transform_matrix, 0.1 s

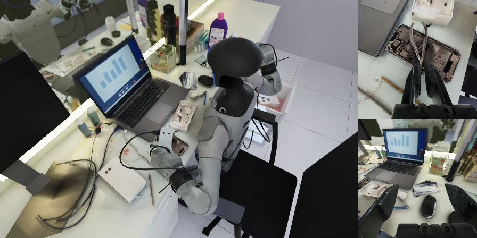R 164 -284 188, 88 36 -29, 36 -93 -5, 82. L 153 153 25, 25 -63 -74, -93 -38 1, 6. Camera -82 460 724, 31 -52 -80, -86 -52 0
right matrix: 0.293 0.363 0.884 0.164 0.058 -0.930 0.363 -0.284 0.954 -0.055 -0.294 0.188; gripper: 0.082
left matrix: 0.287 -0.926 0.245 0.153 -0.683 -0.377 -0.626 0.153 0.672 0.012 -0.740 0.025; gripper: 0.006

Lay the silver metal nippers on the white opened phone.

right matrix: 0.293 0.364 0.884 0.164 0.059 -0.930 0.363 -0.284 0.954 -0.055 -0.294 0.188
left matrix: 0.297 -0.924 0.239 0.150 -0.684 -0.381 -0.622 0.153 0.666 0.021 -0.746 0.020; gripper: 0.000
